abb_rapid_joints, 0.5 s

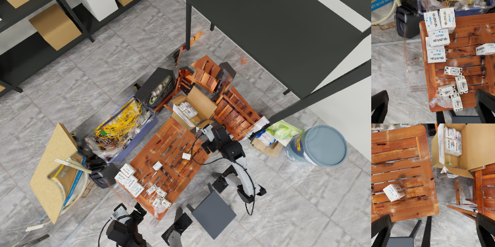R joints -14 77 97 -84 -6 -11, 271 -277 292, 44 0 -90, -1 -100 -1, 98. L joints 14 77 98 -83 6 10, 277 279 299, 47 1 -88, 3 -100 1, 98. Camera 252 -73 1255, 18 -17 -97, -68 -73 0
T_ROB_R: MoveAbsJ [-13.7,77.1,96.8,-84.4,-6.1,-11.5], vmax, fine, tool0;
T_ROB_R: g_MoveTo 98.2;
T_ROB_L: MoveAbsJ [13.9,77.2,98.0,-83.3,5.9,10.3], vmax, fine, tool0;
T_ROB_L: g_MoveTo 98.2;

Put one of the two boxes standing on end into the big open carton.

T_ROB_R: MoveAbsJ [-2.9,74.6,87.5,-78.8,2.0,4.6], vmax, fine, tool0;
T_ROB_R: g_MoveTo 83.3;
